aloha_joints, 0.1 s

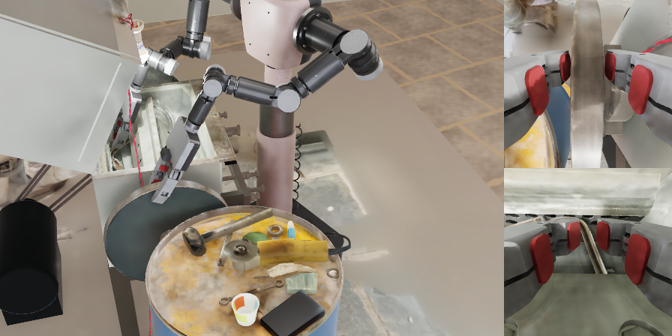R joints -74 96 -128 85 -15 -91 -120, 516 -390 -92, 35 -19 -92, -42 -91 3, 24. L joints -144 -106 129 -54 -15 78 -20, 653 169 86, 44 -20 -88, -41 -91 1, 52. Torso joints 135. Base. Head -10 60. Camera 1369 1568 1378, -49 -62 -61, -78 62 0
[-2.522, -1.849, 2.248, -0.940, -0.269, 1.356, -0.347, 0.50, -1.286, 1.667, -2.231, 1.477, -0.270, -1.595, -2.102, 0.23, 0.135, 0.000, 0.000, 0.000, -0.172, 1.047]

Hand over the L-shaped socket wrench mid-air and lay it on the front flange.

[-2.522, -1.849, 2.248, -0.940, -0.268, 1.356, -0.347, 0.42, -1.286, 1.667, -2.231, 1.477, -0.270, -1.595, -2.102, 0.23, 0.135, 0.000, 0.000, 0.000, -0.172, 1.047]
